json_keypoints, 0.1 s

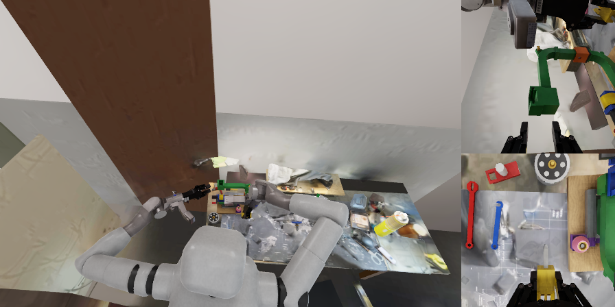R 384 -100 119, -1 19 -98, 100 4 -1, 23. L 451 104 251, 52 -85 -10, -14 3 -99, 32. Camera -102 -39 1193, 65 4 -76, 8 -100 2
{"right": {"points": [385.4, -121.9, 236.4, 362.7, -100.4, 118.6, 405.3, -98.8, 118.4]}, "left": {"points": [389.4, 206.4, 262.5, 447.8, 105.0, 225.3, 454.8, 103.4, 276.3]}}

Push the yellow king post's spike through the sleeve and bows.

{"right": {"points": [396.7, -132.1, 239.7, 381.4, -110.8, 121.8, 410.0, -109.7, 121.7]}, "left": {"points": [389.3, 206.5, 262.5, 447.7, 105.2, 225.3, 454.7, 103.6, 276.4]}}
